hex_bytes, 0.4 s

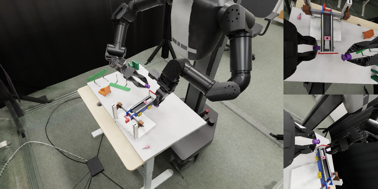R 28 803 906, 81 38 -45, -58 40 -71, 21. L 96 857 787, -21 96 18, 72 3 69, 20. Camera 964, 0 70 72, 100 0 0

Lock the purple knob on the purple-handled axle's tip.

6C69517E787B7B4A4EFFF800800800800800800FFF
